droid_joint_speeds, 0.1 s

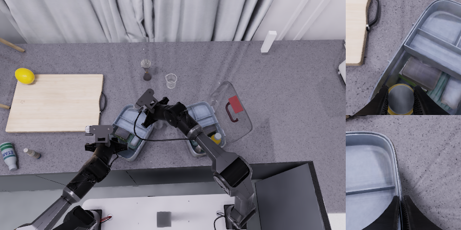R joints 38 111 -98 11 44 -20, 396 55 92, 36 49 -79, 79 -61 -1, 3. L joints -38 66 -50 33 49 -52, 280 189 115, 64 0 -77, -2 -100 -1, 25. Camera -1 0 1013, 38 -5 -92, -4 -100 4

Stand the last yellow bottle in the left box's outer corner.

[0.00, 0.00, 0.00, 0.00, 0.00, 0.00, 1.00, 0.01, -0.01, 0.02, 0.00, -0.03, 0.02, 0.63]
